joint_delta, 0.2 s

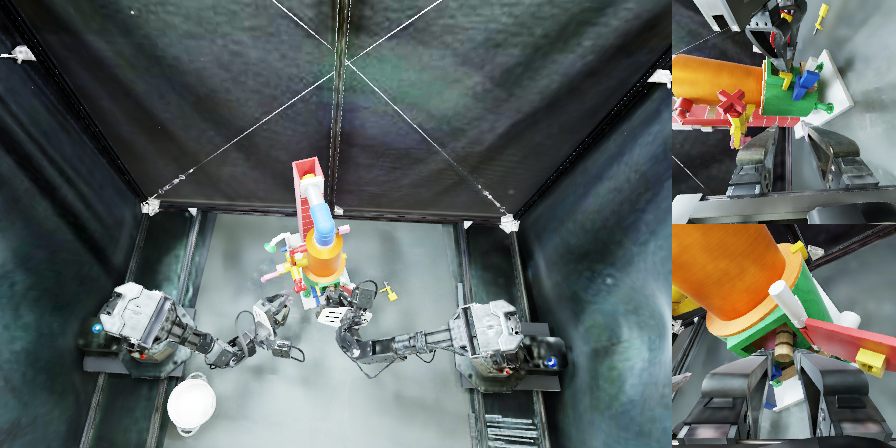R joints 6 20 22 -79 62 161, 134 -14 115, 84 33 -44, 7 -86 -51, 15. L joints -14 13 54 111 70 -83, 115 103 114, 75 -63 -19, -29 -7 -95, 32. Camera -207 7 1226, 44 -2 -90, 4 -100 4

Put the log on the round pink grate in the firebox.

R493512491496495497494 L502497504501501500501
